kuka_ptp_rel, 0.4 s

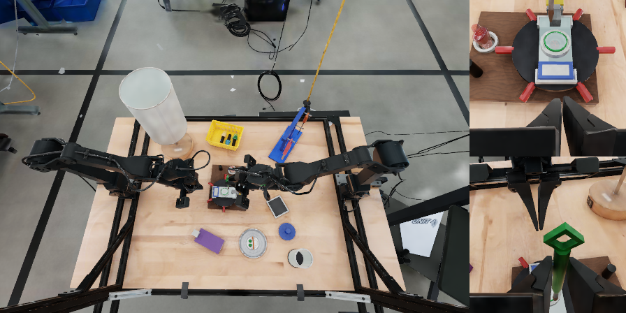R joints 6 100 63 4 13 10, -5 34 171, 16 83 -54, 98 -19 0, 10. L joints 0 70 32 -12 1 1, -8 146 102, -2 -65 -76, -100 2 1, 0. Camera -253 6 932, 41 1 -91, 1 -100 -1

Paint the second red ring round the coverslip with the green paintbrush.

R: PTP_REL {A1 0.68, A2 0.87, A3 -0.44, A4 1.20, A5 0.57, A6 0.39}
R: GRIP(0.0)
